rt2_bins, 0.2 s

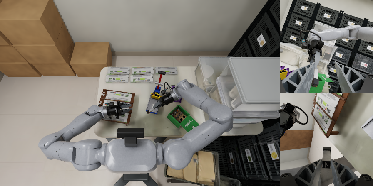R 335 -143 215, -31 77 -55, 25 -50 -83, 14. L 308 19 272, 10 -97 21, -93 -2 36, 33. Camera -91 -32 1212, 48 -1 -88, -1 -100 1

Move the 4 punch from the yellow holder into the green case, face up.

0 130 101 120 85 126 142 255 127 128 128 129 148 130 151
